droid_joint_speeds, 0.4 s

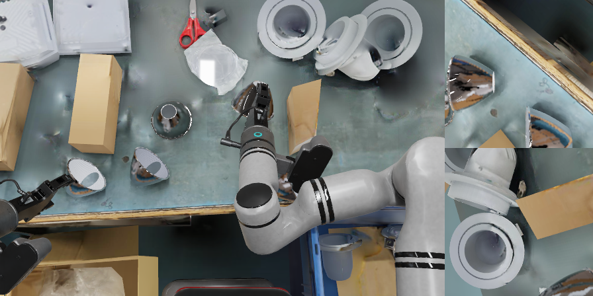R joints 85 88 -145 -107 -142 -97 30, 453 -69 124, 76 -6 -65, -62 27 -74, 55. L joints 13 -47 77 128 89 65 -71, 277 312 99, 42 -22 -88, -58 68 -45, 64. Camera 152 1 864, 27 -1 -96, 0 -100 1

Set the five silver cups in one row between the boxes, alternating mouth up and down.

[0.13, 0.41, -0.36, 0.47, -0.20, 0.16, -0.19, 0.19, 0.00, 0.00, 0.00, 0.00, 0.00, 0.00, 0.00, 0.00]
